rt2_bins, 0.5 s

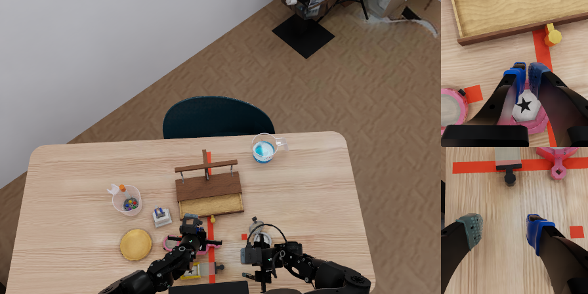R 167 -100 73, 3 65 -76, 100 -7 -1, 45. L 288 37 49, 60 -18 -78, -18 -98 9, 6. Camera -29 -26 1299, 44 -2 -90, -6 -100 -1

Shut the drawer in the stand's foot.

0 129 129 128 128 128 128 137 140 122 121 142 136 128 255
